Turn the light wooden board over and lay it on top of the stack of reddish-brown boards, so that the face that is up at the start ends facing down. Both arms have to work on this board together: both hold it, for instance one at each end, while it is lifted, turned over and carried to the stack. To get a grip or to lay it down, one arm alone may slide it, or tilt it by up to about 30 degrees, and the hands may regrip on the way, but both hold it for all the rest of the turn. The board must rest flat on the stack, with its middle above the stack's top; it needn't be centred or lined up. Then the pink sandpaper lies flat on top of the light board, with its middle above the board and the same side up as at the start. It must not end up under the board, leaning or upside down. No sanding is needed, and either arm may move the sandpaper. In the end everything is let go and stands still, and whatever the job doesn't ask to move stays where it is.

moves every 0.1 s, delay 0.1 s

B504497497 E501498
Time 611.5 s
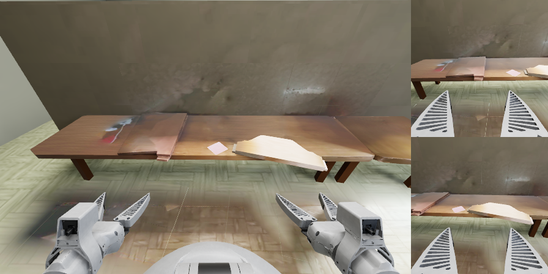C536 R573610328497537593600500504119e556560166 L443610326499535594600502501119e443557163 E500536

B509495494
B513492492
B516490491
B518489491
B519488491
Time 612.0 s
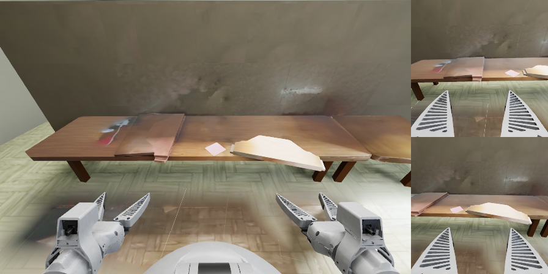C536 R573610328497537593600500504119e556560166 L443610326499535594600502501119e443556163 E500536

B519488491
B519488491
B519488491
B520488490
B520488490
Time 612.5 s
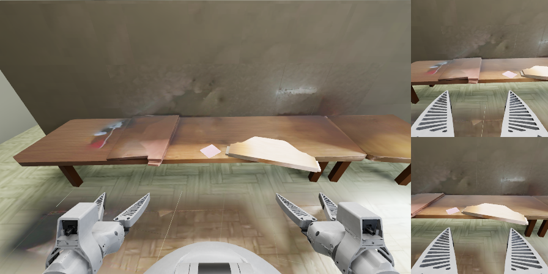C536 R573610328497536593600500504119e556560166 L443610326499535594600502501119e443556163 E500536

B520488491
B520488491
B519488491
B519488490
B519488491
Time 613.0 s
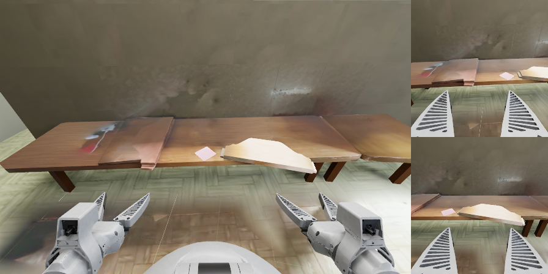C536 R573610328497536593600500504119e556560166 L443610326499535594600502501119e443556163 E500536

B519488491
B519488491
B519488490
B519488490
B520488490
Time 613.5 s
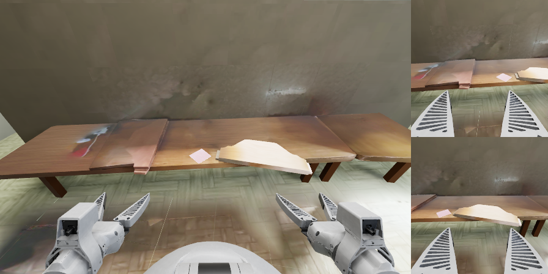C536 R573610328497537593600500504119e556560166 L443610326499535594600502501119e443556163 E500536

B520488491
B520488491
B520488491
B519488491
B519488491
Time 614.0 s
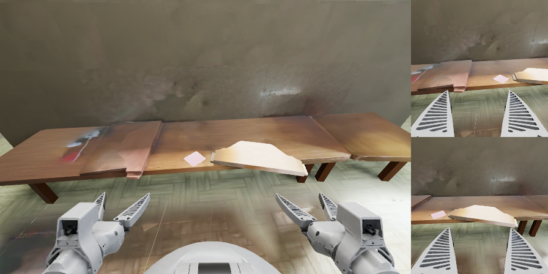C536 R573610328497537593600500504119e556560166 L443610326499535594600502501119e443556163 E500536

B519489490
B519489490
B520489490
B520488491
B520488491
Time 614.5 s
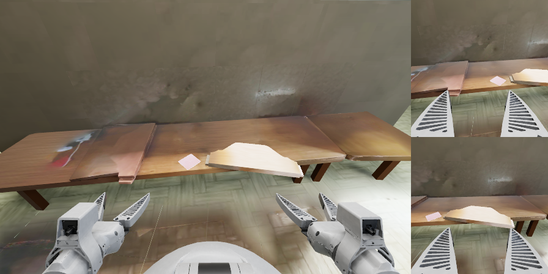C536 R573610328497536593600500504119e556560166 L443610326499535594600502501119e443556163 E500536

B520488491
B519488491
B519488491
B519488491
B519488491
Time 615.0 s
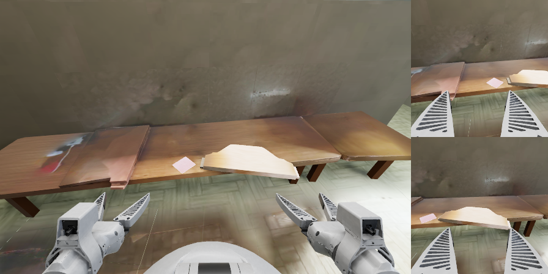C536 R573610328497536593600500504119e556560166 L443610326499535594600502501119e443556163 E500536

B520488490
B520488490
B520488490
B520488491
B519489491
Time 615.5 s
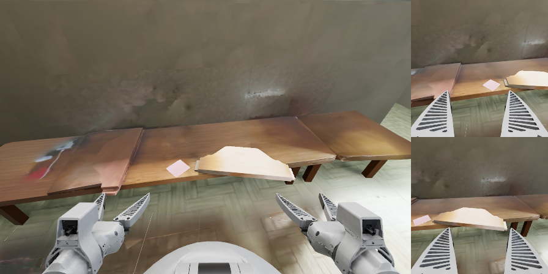C536 R573610328497536593600500504119e556560166 L443610326499535594600502501119e443556163 E500536

B519489491
B519489491
B519488490
B520488490
B520488490
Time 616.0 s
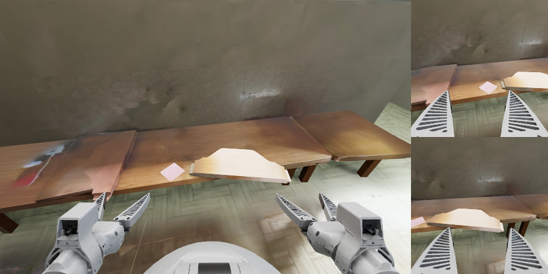C536 R573610328497536593600500504119e556560166 L443610326499535594600502501119e443556163 E500536

B520488491
B520488491
B520489491
B520489491
B520489491
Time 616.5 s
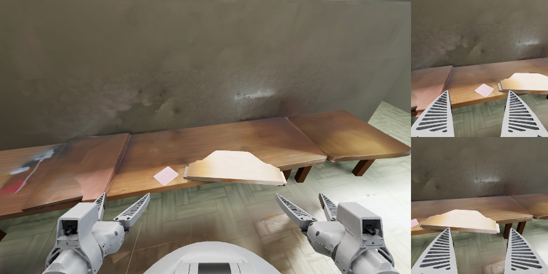C536 R573610328497536593600500504119e556560166 L443610326499535594600502501119e443556163 E500536

B519488491
B519488491
B519488490
B520488490
B520489490
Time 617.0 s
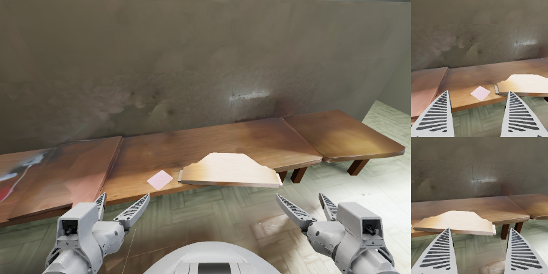C536 R573610328497536593600500504119e556560166 L443610326499535594600502501119e443556163 E500536

B520489491
B520489491
B520489491
B519488491
B519488490
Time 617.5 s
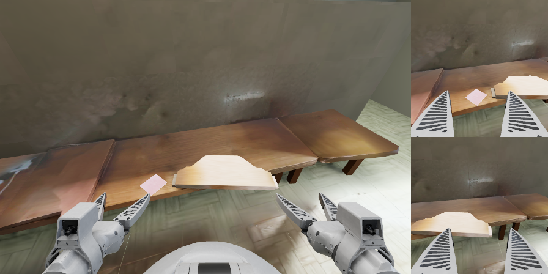C536 R573610328497536593600500504119e556560166 L443610326499535594600502501119e443556163 E500536

B519488490
B520488490
B520489491
B520489491
B520489491
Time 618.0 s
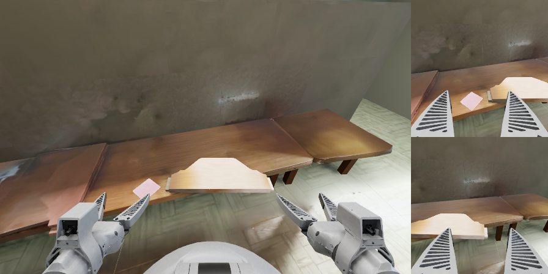C536 R573610328497536593600500504119e556560166 L443610326499535594600502501119e443556163 E500536

B515491493
B511494496
B507496498
B504498499
hold
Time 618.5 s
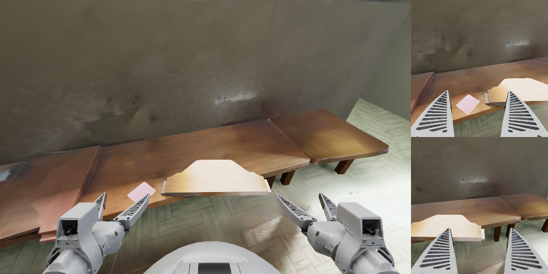C536 R573610328497536593600500504119e556560166 L443610326499535594600502501119e443557163 E500536

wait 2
R500503503499498499500 L501503503499502501500
R500505505498496499500 L501505505498504501500
R500508512497492498500 L503508511497507502500
R500510517496490497500 L505511516495510503500
R499514522495487495500 L506513521494514504500
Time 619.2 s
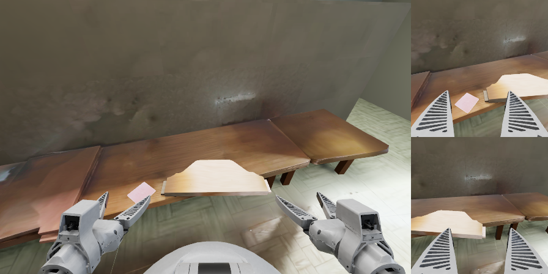C536 R574614331489541590599497513119e564570172 L444614329506541591600505492119e437563168 E500536

R499516525494484495500 L507514525494516505500
R500516527493483495500 L507516526493516505500
R501515528494484494500 L506516526493516505500
R501514529494484494500 L505515527494516506500
R502515528494483494500 L504516527494516506500
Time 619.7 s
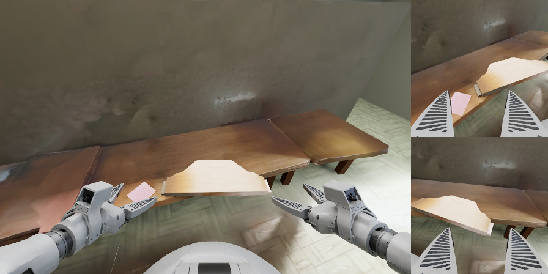C536 R573623340471553580592492539119e586588190 L447622338525552582594509466119e419576186 E500536

R504514528494483493500 L503516526493516506500
R504515527494484493500 L502516526493516506500
R503515527494484494500 L502515526493516506500
R503515527493484494500 L502515526493516506500
R504513529494484493500 L500515526493516507500
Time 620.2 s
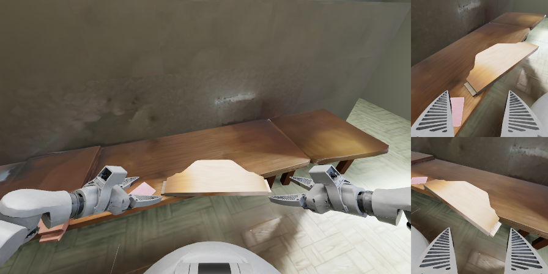C536 R573634351456566561576491565119e610589217 L450633349541565564579510439119e398576214 E500536

R505512529494484493500 L500514527494516507500
R506511530495484494500 L499511529494516506500
R508509532495484494500 L497510530494516506500
R509507533495484494500 L495507533495515507500
R512503538497485493500 L494505536496515507500
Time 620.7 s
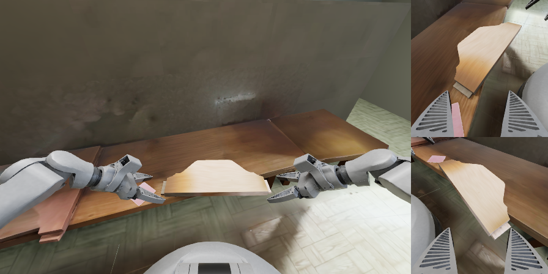C536 R572647360447578534552498586119e622581246 L454645358551578538556504417119e388566245 E500536

R512498539499487494500 L493501537498513506500
R508495536499489495500e493488553 L494496535499510504500
R504495530499491497500e492488545 L498496528499508503500
R505489524501495498500 L499495520500505502500e504487526
R502493519501496499500 L500496516500504501500e504486522
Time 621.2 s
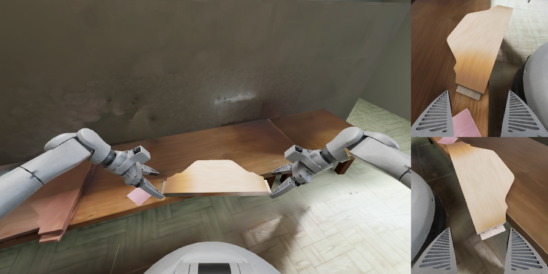C536 R575652370449584517532501595119e620577270 L453651367550584520538500407119e391561269 E500536

R501501512499495498500 L496497516500504502500
R500501512499495498500e496490521 L498498515499504502500
R500499511499496499500e499487518 L501499511499504501500
R505493515501498499500 L501499510500503501500e504489516
R502494512 L500499508e502487513
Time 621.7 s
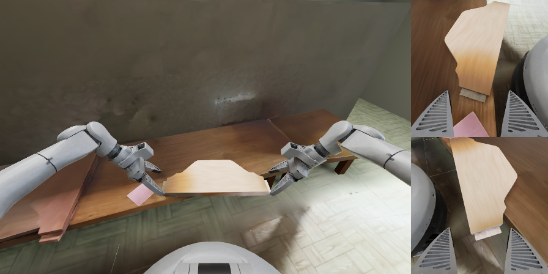C536 R576654374450586510525503597119e617574279 L454653371550586514530498405119e394558279 E500536

R500499506500497499500 L496494512501502501500
R501502505499496499500e498491513 L497498509500503501500
R500500507499497499500e498488514 L500500508499503501500
R503492513 L500499506e503490511
R501493509 L500497505e500490506
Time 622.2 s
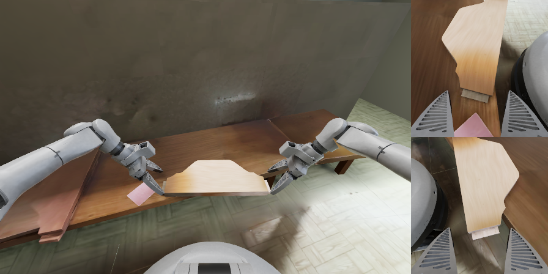C536 R576655376451587507520504598119e616571284 L454654373549587510526496403119e396555284 E500536

R500498503 L496494507
L497497504
L498498503
L498498502
L499498502
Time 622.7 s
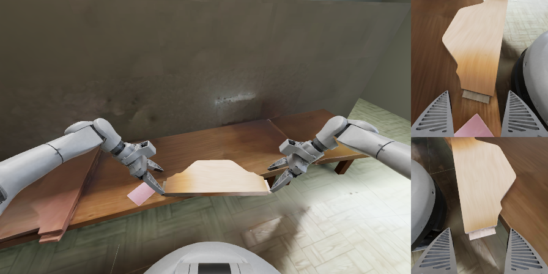C536 R576654377451587507520503598119e615571285 L453653374549587510526497403119e396553286 E500536

hold
hold
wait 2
R497503500 L502504500
R495507501 L504507500
R491515501 L509515500
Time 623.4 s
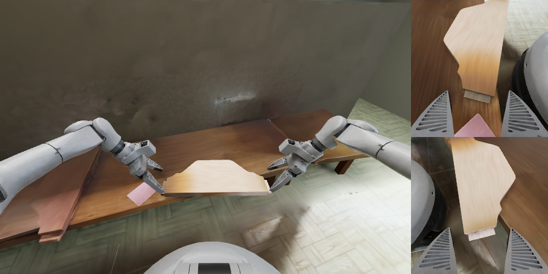C536 R575654378451587507520503598119e615571285 L454653375549586511526497404119e396553286 E500536

R490520500 L511521499
R493516498e500498502 L508517498e504500506
R494514498e501496502 L506514499e503498506
R498505507 L504508505
R496507505 L506509503
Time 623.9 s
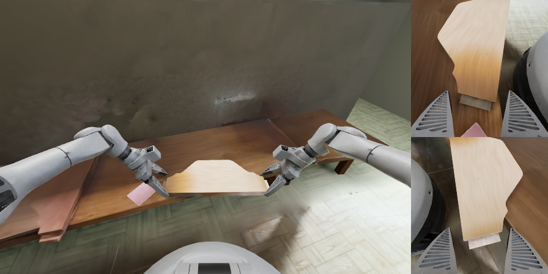C536 R571662377451587507520504598119e613572286 L458660375549587511526497404119e399555288 E500536

R495509501 L506510500
R496508501 L504509500
R498508500 L503509499
R499507499e501496502 L502508499
R499507499e502495502 L502508498e501496504
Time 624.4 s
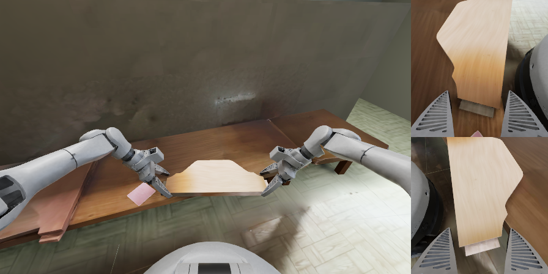C536 R569665378450586507520504598119e611573288 L460663376549586511526497404119e401556290 E500536

R501500505 L502508498e501495504
R500501503 L499501504
R499503501 L500502502
R499502500 L501503499
L501502499
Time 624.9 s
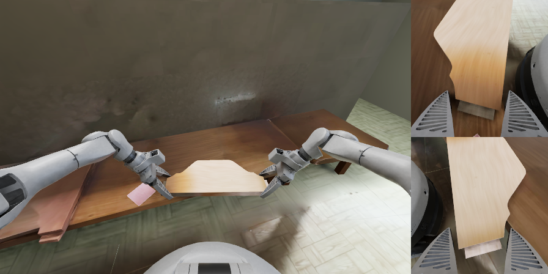C536 R568667379451587507520503598119e612572288 L461665376549587511526497404119e401555291 E500536

R500501500500500500495 L501502499500500500495
R501501500500500500495 L501502499500500500495
R501501500500500500489 L501501498500500500489
R500501499500500500489 L501501498500500500489
R500501499500500500489 L499501499499500500489
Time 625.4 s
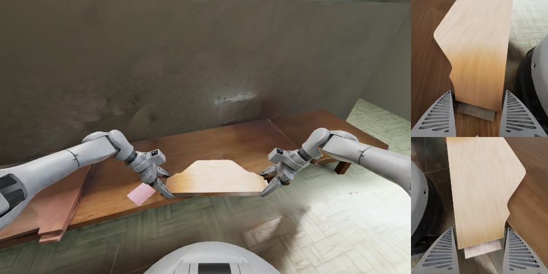C536 R568667379450587507520503598106e611572288 L461666376549586511526498403106e401555291 E500536

R500501499500500500489 L499501499499500500489
R501501499500500500489 L500500500500500500489
R501501499500500500495 L499501500500500500495
R501501499500500500495 L499501500500500500495
R501501499500500500495 L500500500500500500495
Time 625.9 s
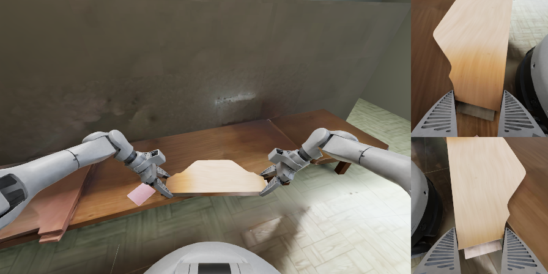C536 R568667379450586508520503598100e612572288 L461666376549586511526497403100e401555291 E500536

R501501499499500500505 L500500500500500500505
L500501500
L500501500
L500501500
L500500500
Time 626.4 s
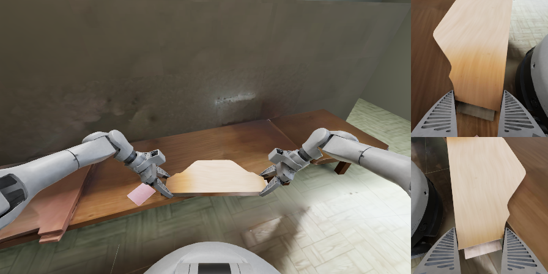C536 R568667379450586507520503598100e612572288 L461666376549586511526497404100e401555291 E500536

R500499500501500499490 L500499501501500500490
R499497501 L501497502
R499494504504500500490 L500493504504500500490
R498490508507500500490 L500490507507500500490
R497487509509500501490 L499487509509500500490
R498485510510500501490 L499485511510500500490
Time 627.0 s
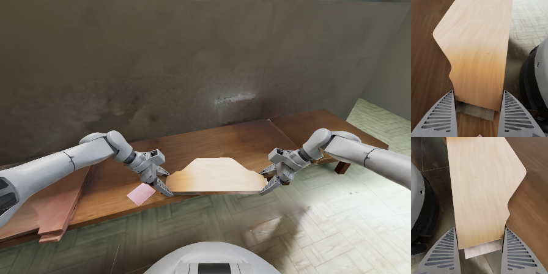C536 R568665380451586513520496598100e615571284 L461664378548586516526504404100e399555288 E500536

R497483512512500501490 L499483513513500499490
R497481514514500501490 L499482514514500499490
R497482512515500501490 L498483513515500500490
R497483512515500501490 L499482513515500500490
R496484510514500501490 L498483511515500500490
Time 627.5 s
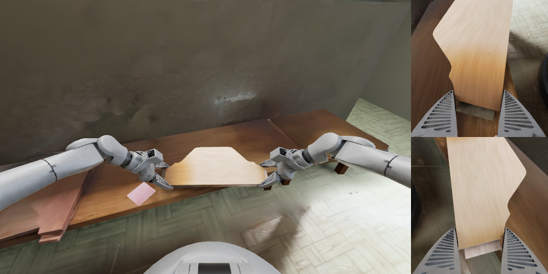C536 R567657387451580533520474594100e623569275 L460657384548580536526526407100e393553279 E500536

R496483510514500501490 L498483512515501499490
R497483510515500501490 L499483511515501500490
R497483510515500500490 L499483511515501500490
R497484509515500500490 L499484509515501500490
R496484508515499500490 L499485508515500500490
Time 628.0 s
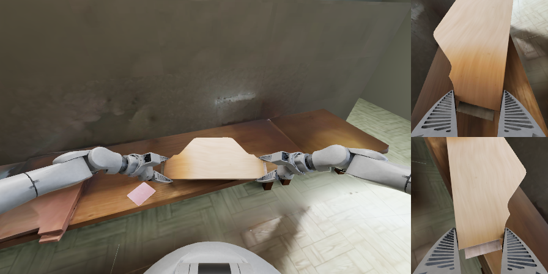C536 R566651392451569552521451585100e628567266 L459650390548568555526549417100e389552272 E500536

R497485507515499500490 L499485506515500500490
R497485506515499501490 L499485506515501500490e497507486
R496486504515500501490 L499485505515501500490e498509486
R497488502515500500490e500508485 L500492501514500499490
R497489501515500500490e498510485 L500492501514501499490
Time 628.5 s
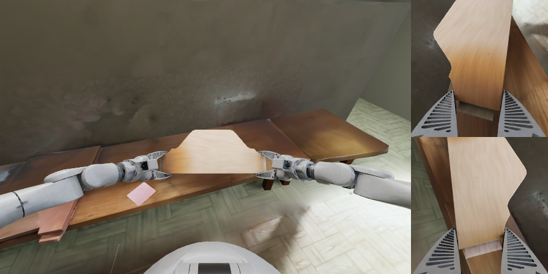C536 R565644395450553569521430569099e630568259 L457643393548551571525570433100e387554266 E500536

R496492499514500501490 L499490501514501500490
R496492499514500501490 L499490500514500500490
R496489500515500501490 L499489500515500500490
R496491498515500501490 L499491498515501500490e504518492
R497492498514500501490 L500492498515501500490e506520492
